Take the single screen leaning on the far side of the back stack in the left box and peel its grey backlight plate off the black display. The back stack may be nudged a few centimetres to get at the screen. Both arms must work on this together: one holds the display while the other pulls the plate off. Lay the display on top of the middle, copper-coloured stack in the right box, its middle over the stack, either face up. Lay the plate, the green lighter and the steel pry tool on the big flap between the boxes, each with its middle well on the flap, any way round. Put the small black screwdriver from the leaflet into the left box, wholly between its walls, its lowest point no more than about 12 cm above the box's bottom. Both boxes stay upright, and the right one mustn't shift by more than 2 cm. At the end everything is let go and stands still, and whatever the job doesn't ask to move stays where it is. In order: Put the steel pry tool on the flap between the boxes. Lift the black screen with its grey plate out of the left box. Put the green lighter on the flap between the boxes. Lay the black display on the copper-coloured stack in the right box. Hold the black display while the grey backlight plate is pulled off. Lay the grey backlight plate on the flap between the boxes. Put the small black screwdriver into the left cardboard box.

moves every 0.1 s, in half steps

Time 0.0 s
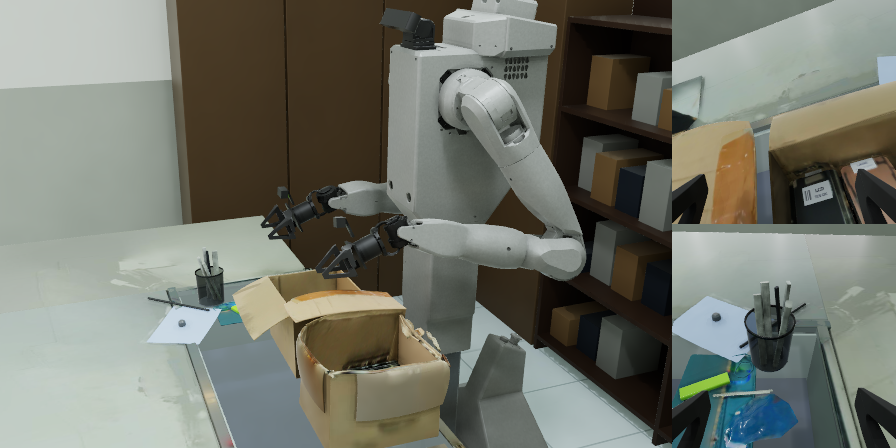C520 R449692761412537471468499595089e601681807 L491677648412538472482528594089e644679681

R499498496508496501460 L503498492493504495460
R503498491516490502460 L505496487488510492460
R503496486528482504460 L510490472474518484460
R500490481538474505478 L512484460465522479462
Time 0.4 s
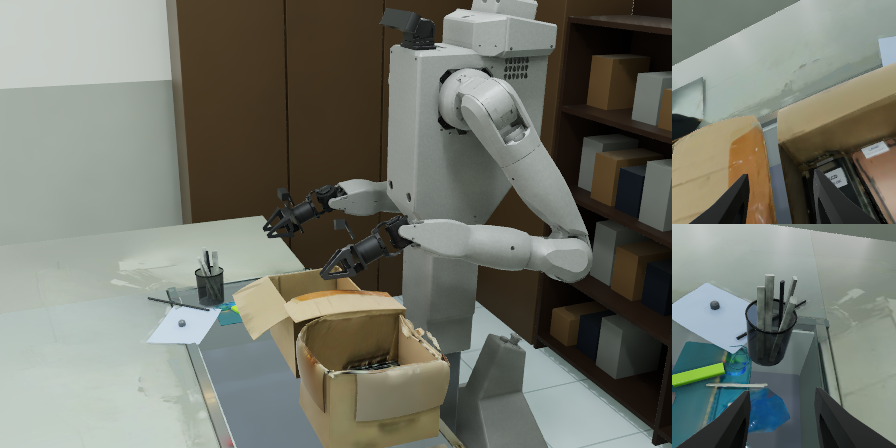C520 R450693759414541470462486592037e598681813 L493677644413542474491538592031e646676672

R498484476544470507495 L514478454457528476478e516448347
R497482478546470508500 L516476448452532472493e515430331
R497484478546470508500 L518476445449534469500e513412320
R497486478548470509500 L520476439444536465500e510392310
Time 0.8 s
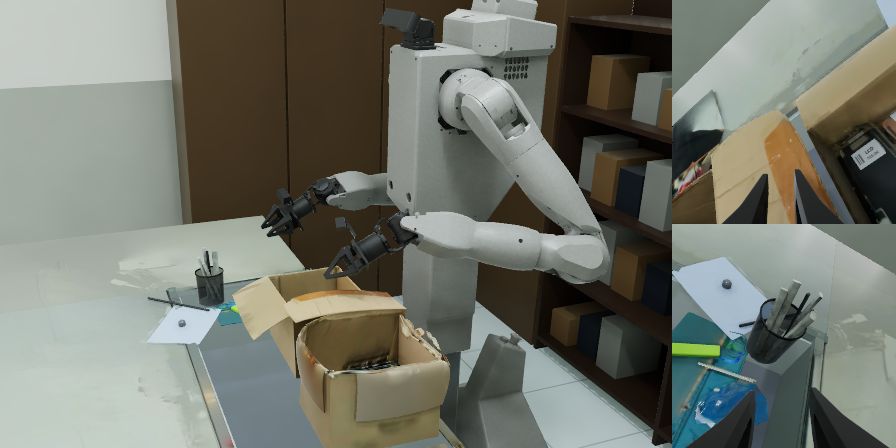C520 R449690755418547467447460575034e585680830 L495674637415547476508556582015e648668651

R497484478550468509500 L523474434441540464500e507370303
R497482478552468510500e389472590 L525474428436542460500e504348298
R497482478554466509500e380466587 L529476419433546455500e498324296
R495482477554466509500e371460583 L532476411429550449500e494302296
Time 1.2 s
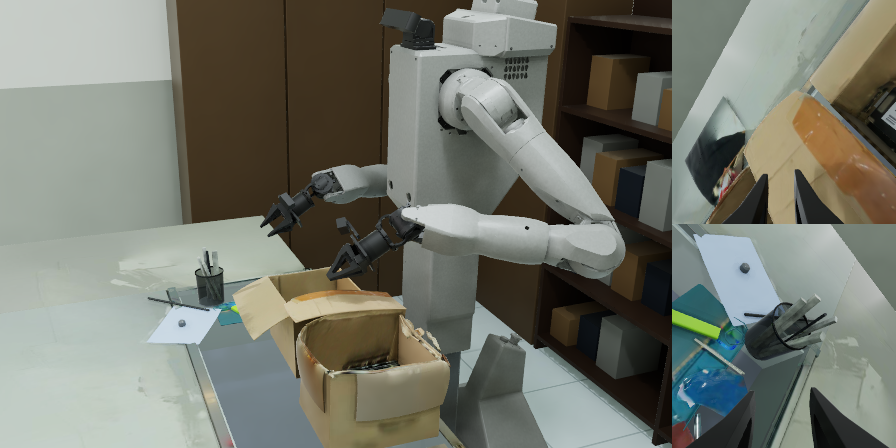C520 R450688750422553466437439548034e567676844 L497672630418553477526569567015e649656632

R492482480554464511500e364452579 L536476394429554443500e488284300
R492484480554464511500e360444571 L539478378427556436500e484274314
R494488481554462509500e360440560 L549490350439556427500e482286336
R493488483552460508500e364438549 L556504320449554418500e477308362
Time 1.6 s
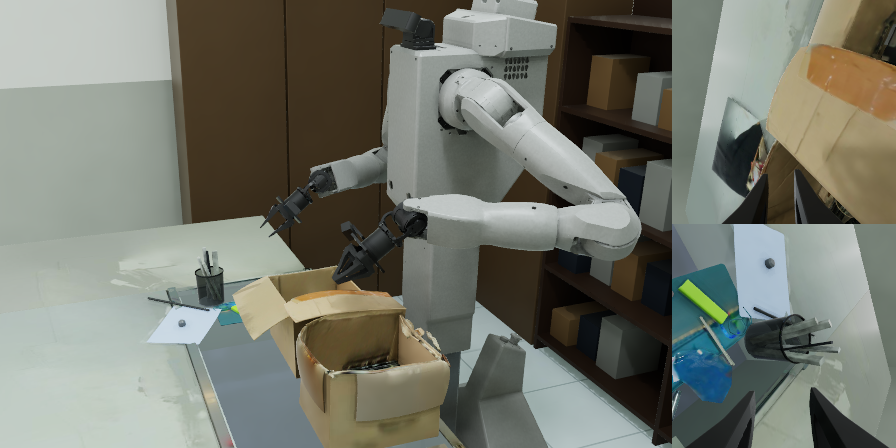C520 R450687744428561466432427513034e545669854 L501670619425562479548574547015e649639615

R491488484550460509500e375440536 L561522299468546412500e465340384
R492494482550458507500e386444523 L565538288485536412500e450370402
R495502479547454504500e400452511 L556564308497522418500e434390411
R495504477547452504500e410460502 L542584341505510432500e419400418
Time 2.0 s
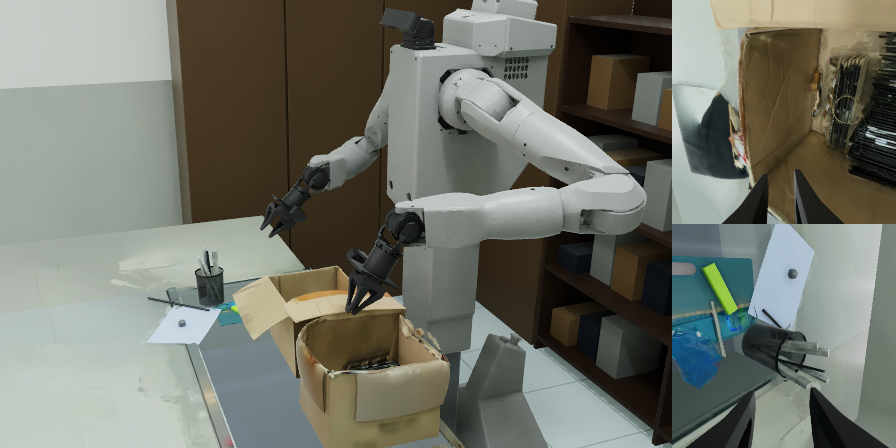C520 R451686739435568466436427476034e528661857 L509678591453587484581550532015e643621601

R495510479544452501500e421468495 L521592412511506451500e415408427
R493506489527470501500e455482495 L509578444508504467500e422414440
R491508488523472500500 L501550462503502480500e440444460
R499512496515482499500 L494526470500502487500e459470477
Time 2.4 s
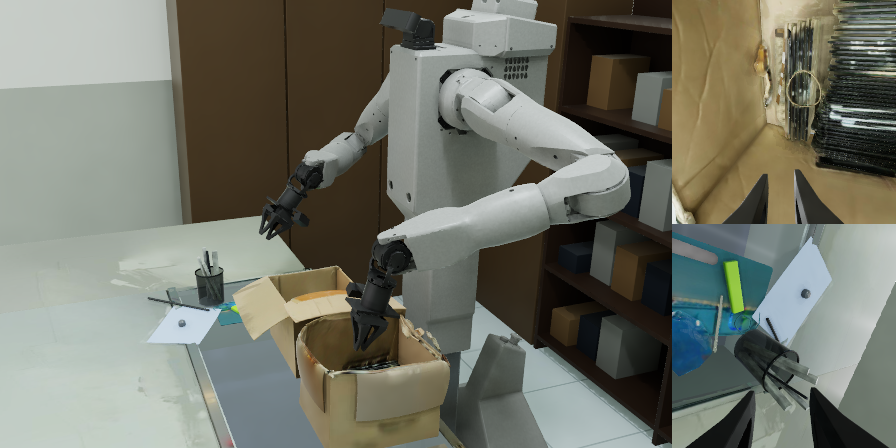C520 R451688735444575465445435448034e518658856 L513693584472595490590530532015e632609593

R502510501509492499500 L488512481
R494498506 L489514490502500494500
R502506507 L493520491503500492500
R508522496513484494500 L489524490503500492500
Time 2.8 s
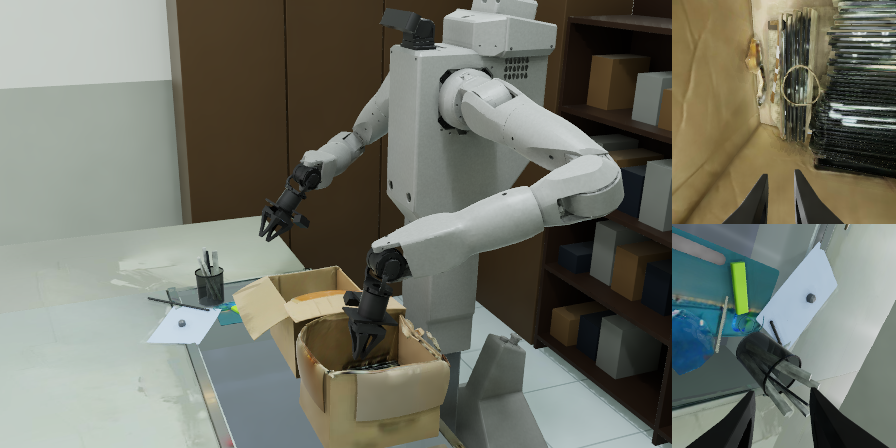C520 R451688735445576465446436445034e516657855 L512697582476597490591526533015e629611592

R508520496513482494500 L486522491e487554512
R502520488517474493500 L487538493505500493500e483568517
R503526484522464491500 L492530499506500494500
R505530479527458489500 L491512501
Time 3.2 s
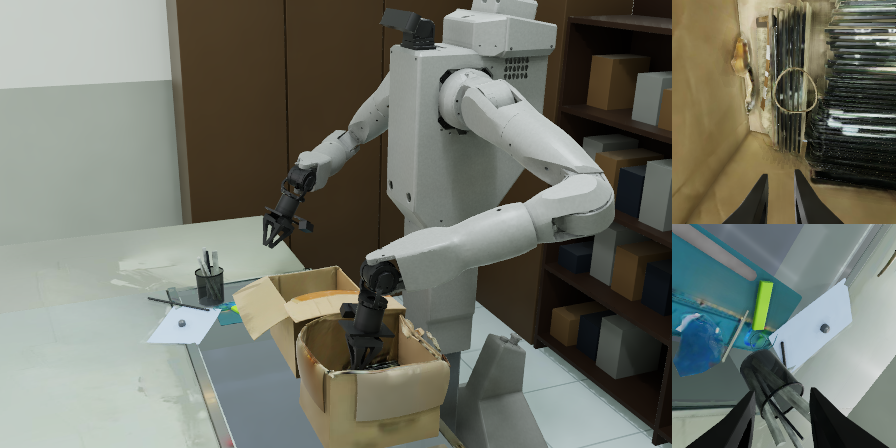C520 R453694733458584466457449426034e511656853 L512703581481598493592521534015e627620594

R502528477527458489500 L492496499
R503528473526458488500 L497494497
R504528470524456487500
R506528472525456490500
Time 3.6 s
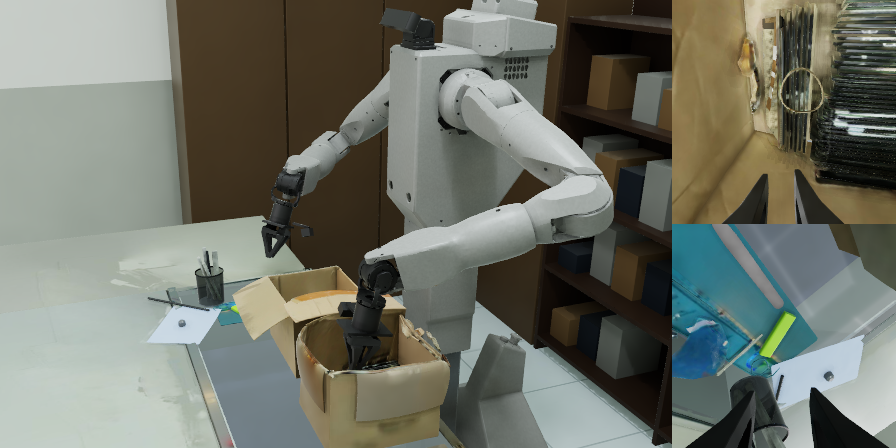C520 R455701728475593473480468408034e502655846 L511702581480598493592521534015e626620594

R505528474525456490500
R508528473526458488500
R506530472526458488500e465510437
R506534470526456488500
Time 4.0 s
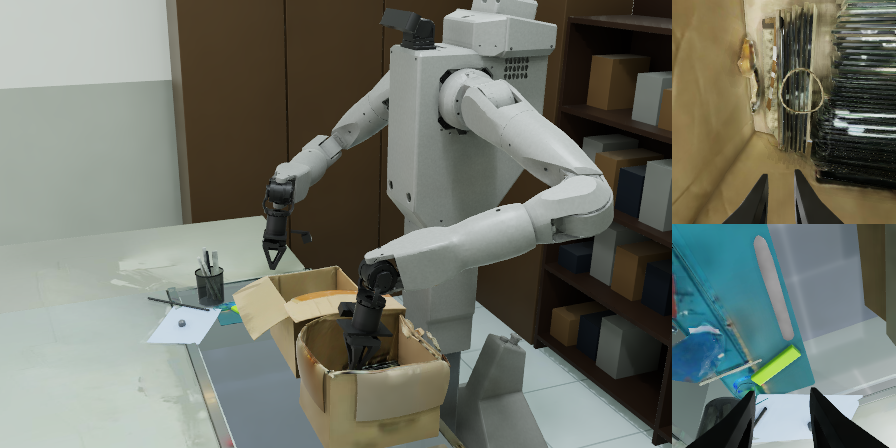C520 R457707724490599486508487401034e495657835 L511702581480598493592521533015e626620594

R508544471523460489500
R508552473521462488500
R504570482516474491500
R502586488510484495500e489506464
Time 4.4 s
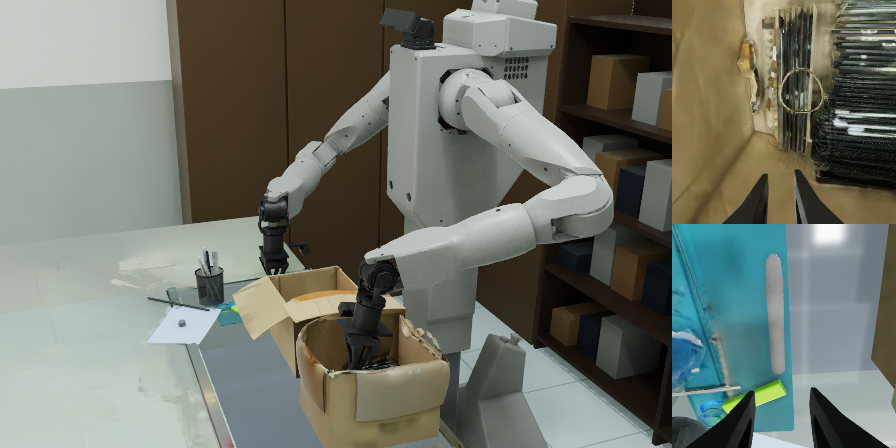C520 R458719719499600497529497404034e491659824 L511702581480598493592521533015e626620594

R503580497505492498500e496504482
R501566503
R492532504
R499514504
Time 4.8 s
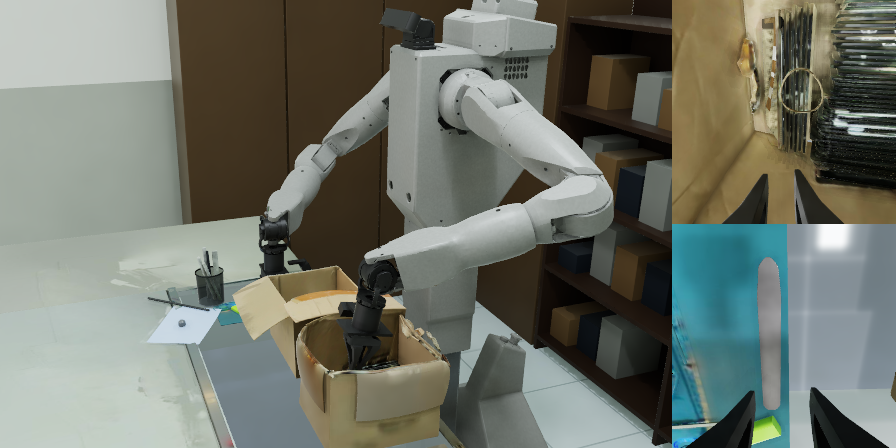C520 R459730719500600499531499405034e491660821 L511702581480598493592521533015e626620594

R502506505
R503504503
R501502503
hold
R507516509
R514534515
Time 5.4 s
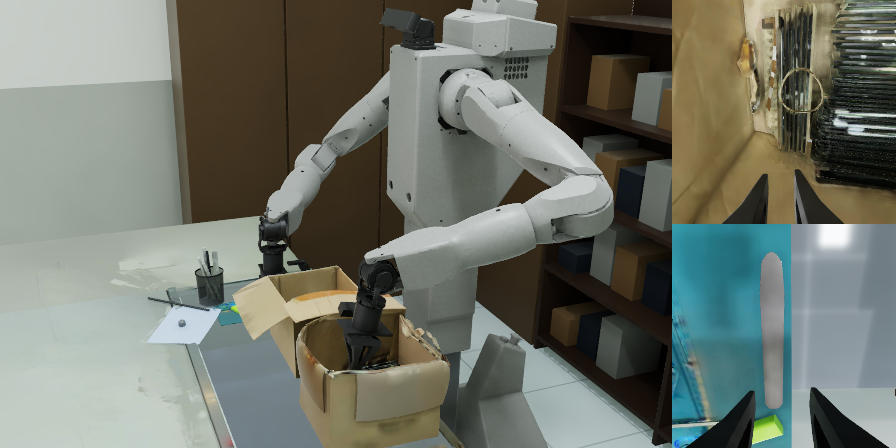C520 R458731719499600498532499405034e492660822 L511702581480598493592521533015e626620594

R514544515
R516550514
R507538511
R503522503
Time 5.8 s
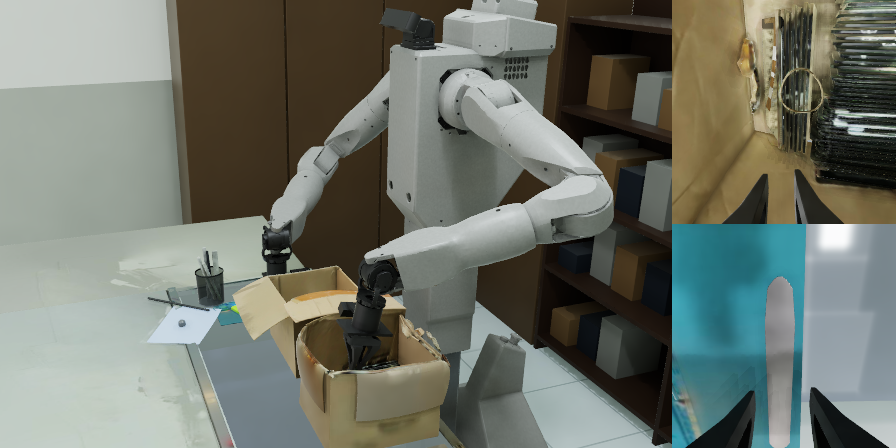C520 R460738721499600499531499405034e494662822 L511702581480598493592521533015e626620594

R502512501
R502510501
R502512501
R504512501
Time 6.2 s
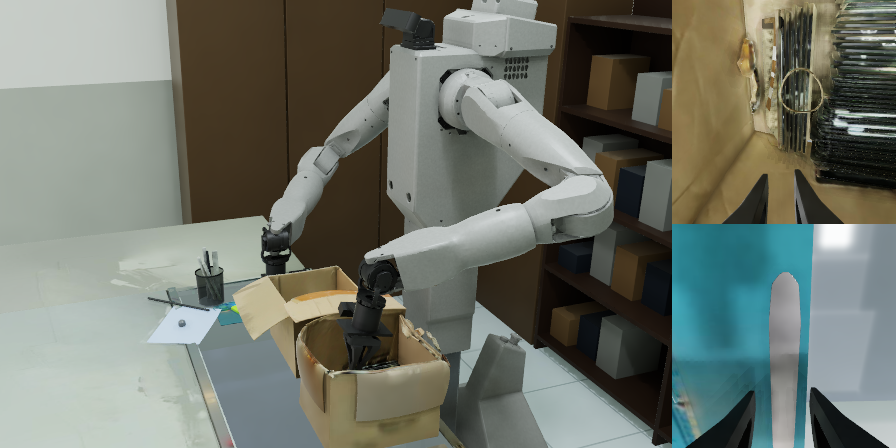C520 R459739721499600499531499405034e494662822 L511702581480598493592521533015e626620594

R506510502e494494500
R506506500e494494500
hold
hold
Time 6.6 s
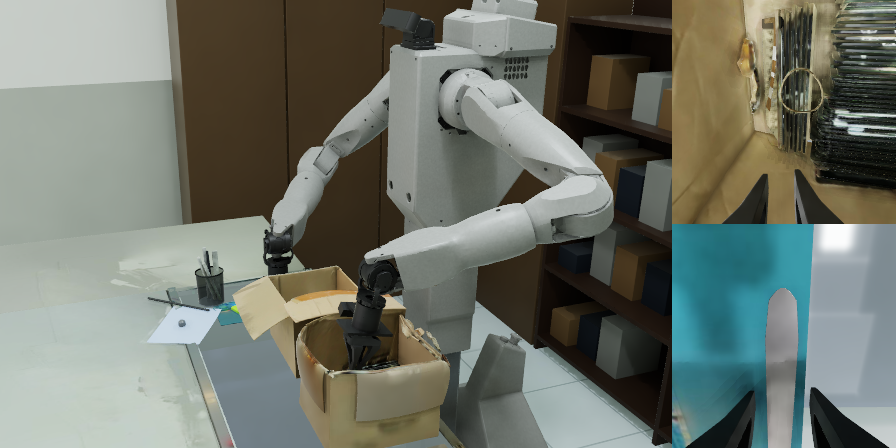C520 R461741721499600499533500405034e494662822 L511702581480598493592521533015e626620594

hold
R498502499500500500466
R500502500500500500466
R501502498500500500480
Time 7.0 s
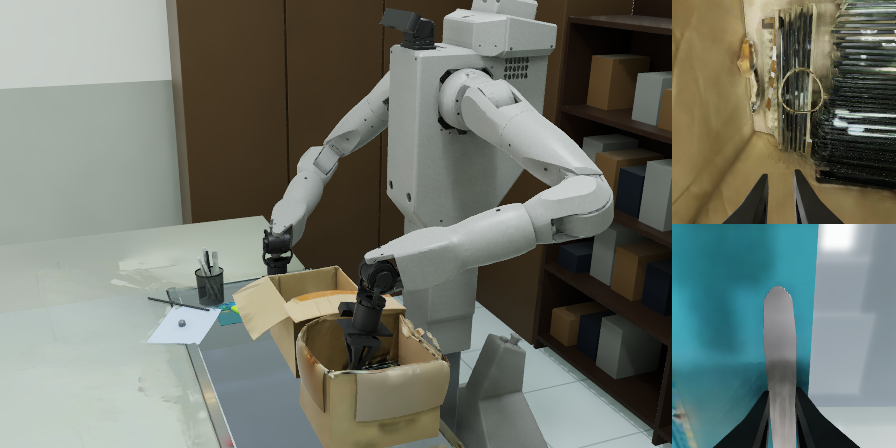C520 R460741722499600500532500405016e493662822 L511702581480598493592521533015e626620594

R502502501500500500485
R502502501500500500485
R502502501500500500485
R503482499
R503462499
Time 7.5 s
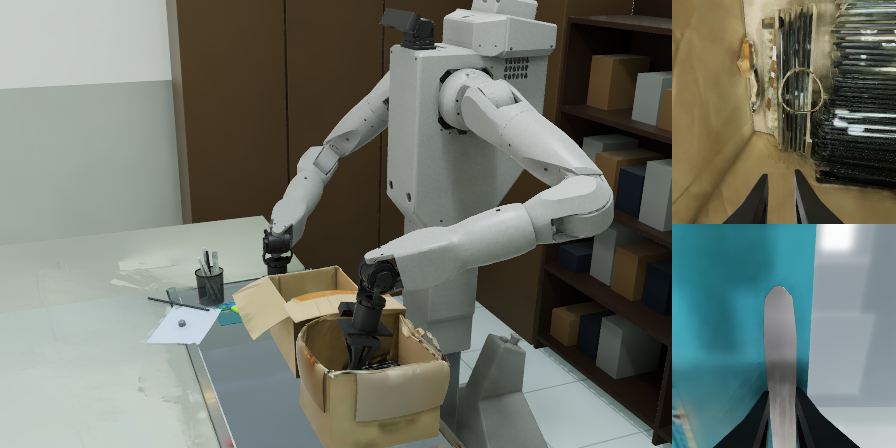C520 R461740721500600500532500405016e493661822 L511702581480598493592521533015e626620594

R500448500
R497442497
R489464502
R490484503
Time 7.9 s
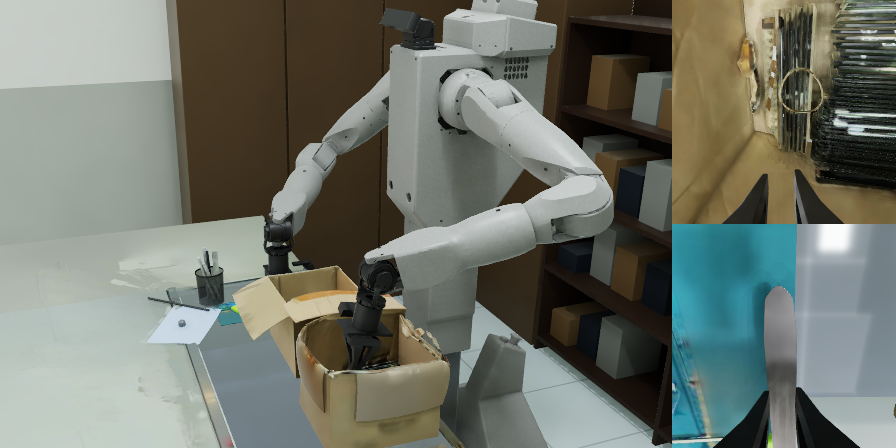C520 R461731720500600499533499406016e492659824 L511702581480598493592521533015e626620594

hold
hold
hold
R499478502500502500490 L496520494501500498500
R499454504498504499490 L491542488502500494500
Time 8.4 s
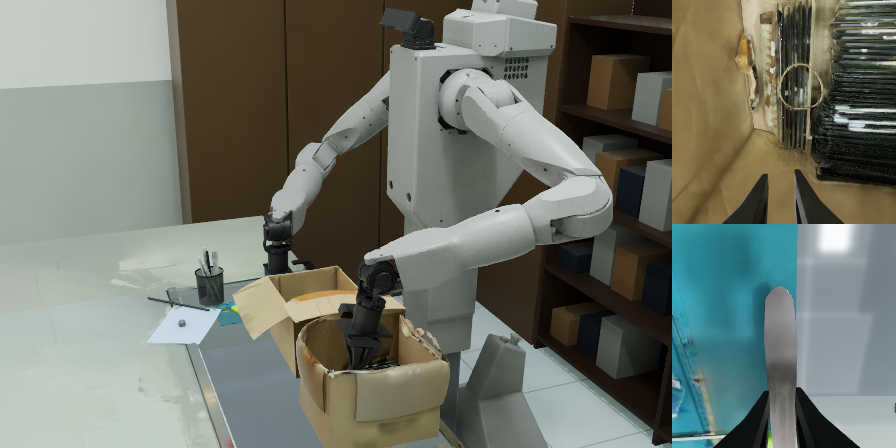C520 R462730721501600499532499405016e491659824 L511704579482598492592520533015e625622595

R497412503497506501490 L483566481503498492500
R489430500 L482556491505498493500
R485412499497504503490 L475560487506498494500
R493446502 L481542487504500495500
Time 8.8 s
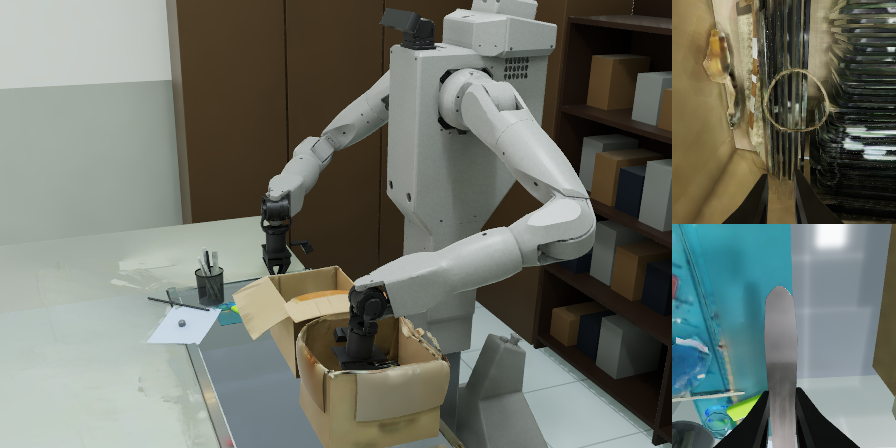C520 R461714721500600498529498404016e488654827 L509717577488599495593513534015e619634598

R499418504497504501490e470458519 L482538485
R497386503496508501490e458442521 L489546496503500499500
R488362492494510504490 L496546499
R480366472494512506490 L497538503
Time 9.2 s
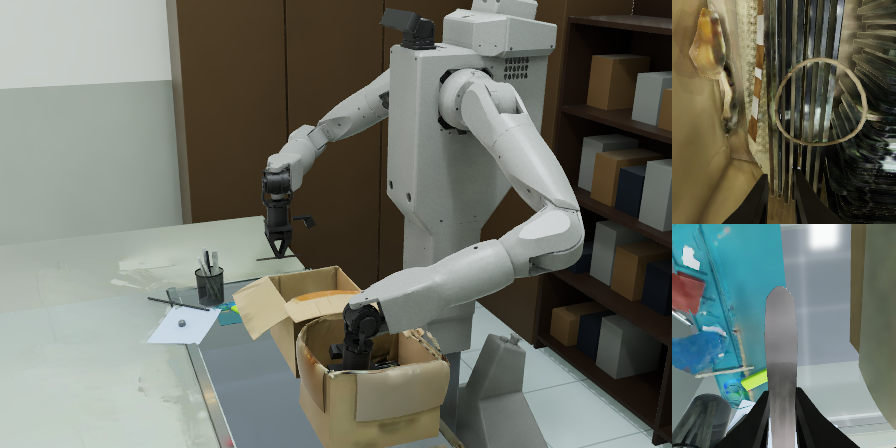C520 R461694722500600496522496403016e482646829 L509725575490599496593510534015e615640601

R502402435495514502490 L496520505
R521430399492514499490e445468421 L494510500
R534446370489514500490e443470397 L496510499
R528444357491518501490e445468381 L497512501
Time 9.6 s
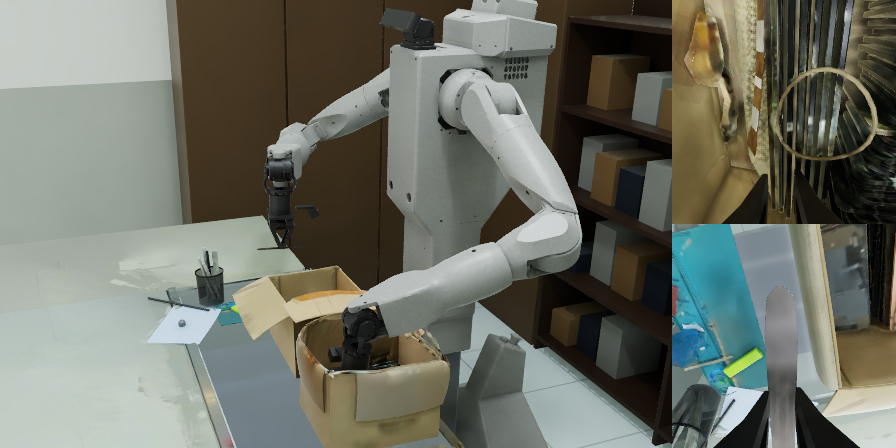C520 R465683706500600494511494401016e475642817 L508727574490599496593511534016e614642602

R518440343488520504490e453476362 L493510502499500502500
R525452339488520504490 L491508501499500504500
R539478342489522502490e481488362 L489508500498502506500
R546494342489524500490e490488361 L489508500498502506500
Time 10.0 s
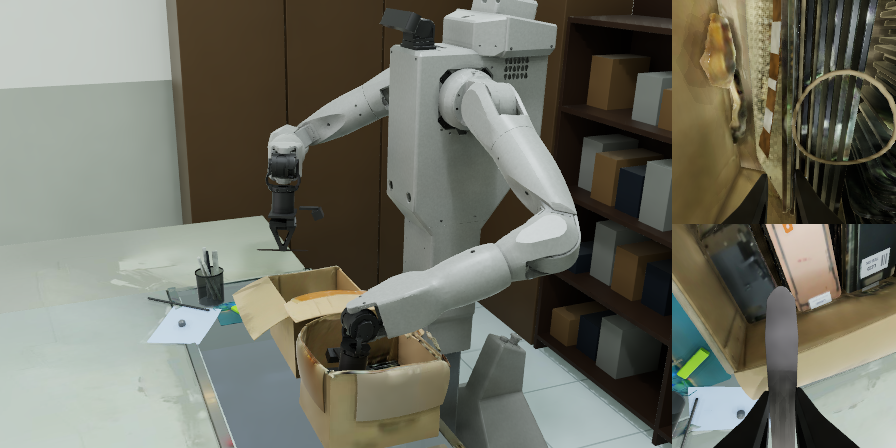C520 R469677679498599487495487401016e469639793 L506727574487599495593514533016e614642602

R546496342489524500490e499486360 L490506499497504508500
R541488338489526502490e509488355 L487504500498506512500
R540486334489528502490e518488354 L484502498497508514500
R545490333489528502490e530490349 L489506500498508512500
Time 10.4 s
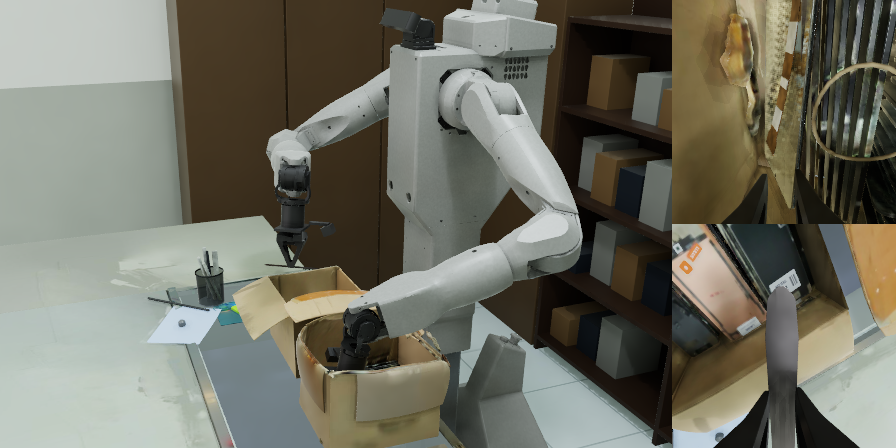C520 R475676654495598482478481404016e471638771 L503726573480598493593521529016e615642602

R550500335489526500490e542492353 L491504501496508511500
R551502338489524500490e550492354 L492502504496508511500
R544514365491516501490e547494379 L499492504498504506500
R539522391495510502490e546496402 L502484505
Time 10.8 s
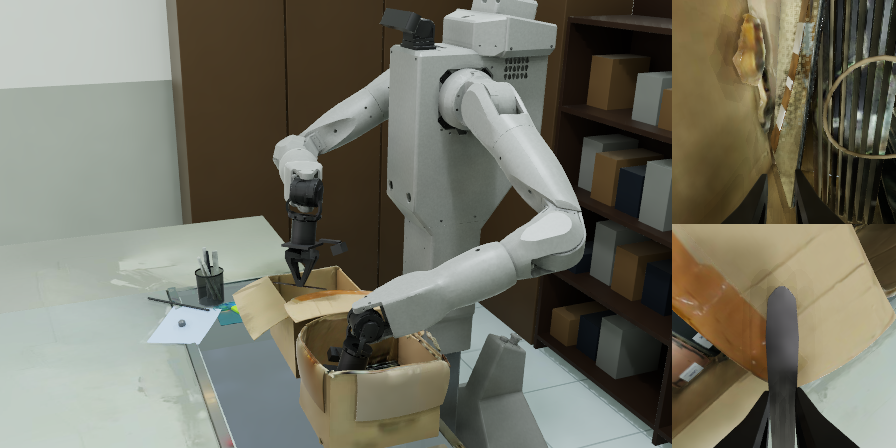C520 R482678630492597477466476409016e477637751 L502725573474596492593527525016e617640601

R531528426e537500432 L508478507501506504500
R524528451 L514476507499512508500
R510516478 L517486500499508504500
R499508496 L513500500
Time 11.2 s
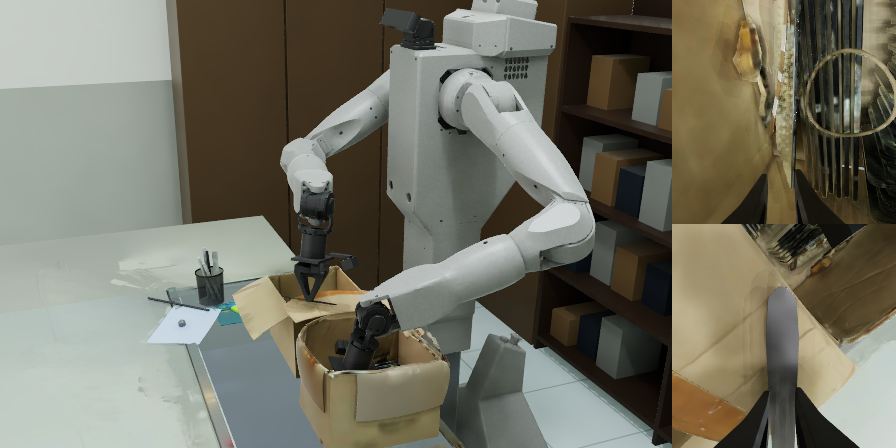C520 R486681620491597476466475409016e482636741 L504721573471595492594530519016e620636600

R497502501 L501504504
L501504504
L501502504
L501502504
hold
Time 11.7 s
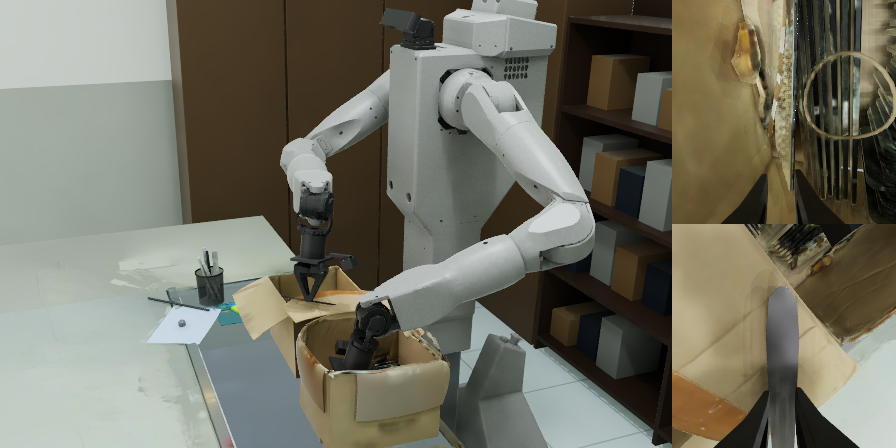C520 R486681621491597477466475409016e482637741 L504722573471596493593530520016e621636600

R500502500500500500527 L502506501500500506500
R500502500500500500527 L506510502498502512500
R501482504500500500523 L512522502497502514500
R497460509500500500505 L518530502497502514500
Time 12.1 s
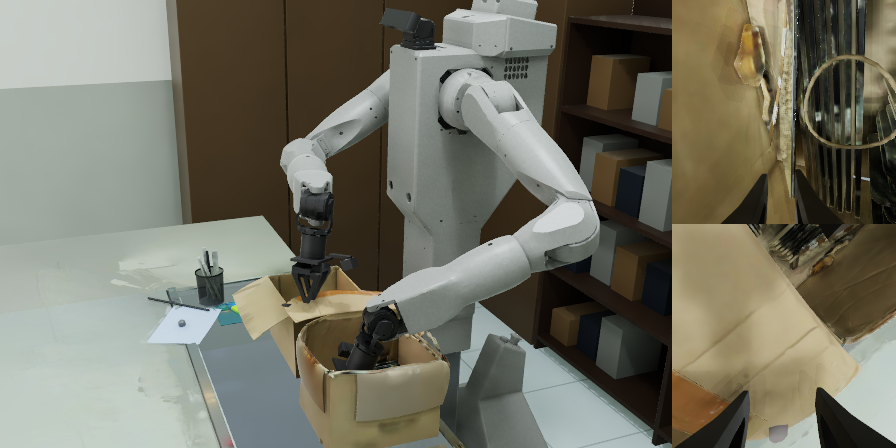C520 R487681621492597477466476409041e482636742 L504723573463592492591538518016e623636600

R486458527 L510528501499502510500
R475456536500504500500 L504528501
R454476569503510499500e451474561 L496522499
R444494592505512498500e446480585 L489516496
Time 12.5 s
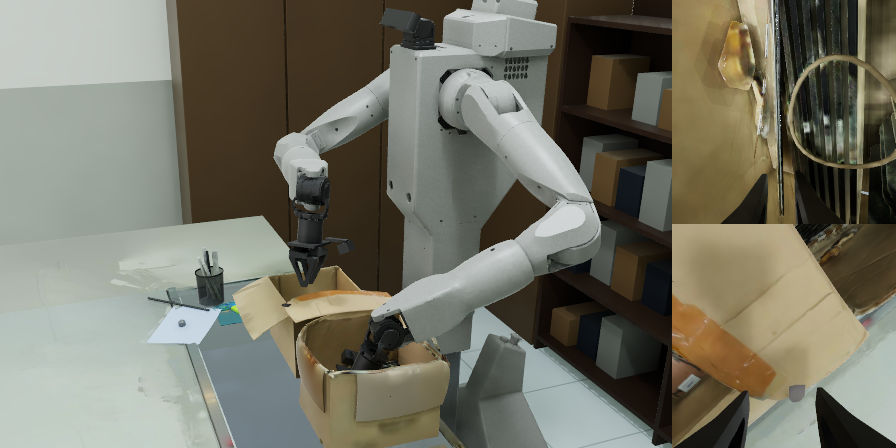C520 R484675630493597478464477410041e476634749 L504727573459591491589542517016e624637602

R422502619507514498500 L493512502
R422504625508516496500 L497506501
R425504628506518496500
R428506629506518496500
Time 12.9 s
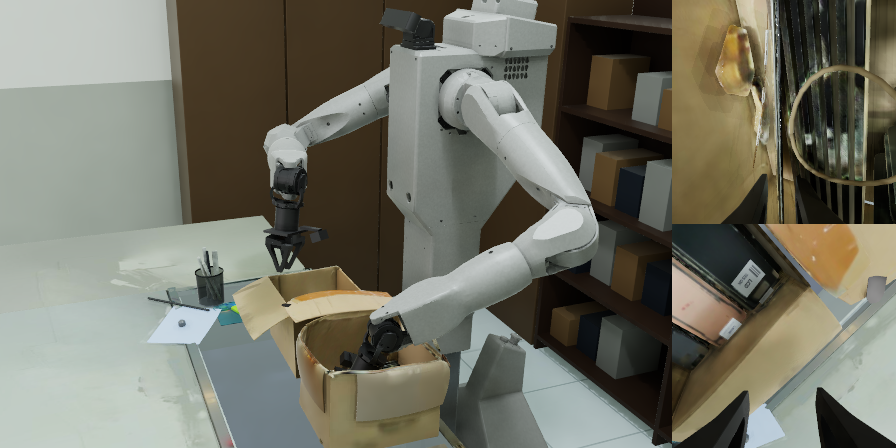C520 R469675653492598483454481413041e468632770 L503729573459591492589542517016e624639602

R433508629506516496500e468478618
R434508632508516494500e473472618
R427506633508516496500
R424500630507518498500
